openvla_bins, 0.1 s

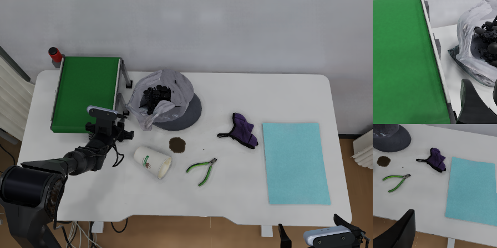R 286 235 723, -9 -45 89, 98 -18 1, 125. L -218 -15 994, 16 -49 86, 98 20 -7, 27. Camera 1116, -1 -37 -93

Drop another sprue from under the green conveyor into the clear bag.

128 128 128 128 128 128 255 119 136 130 127 126 125 57
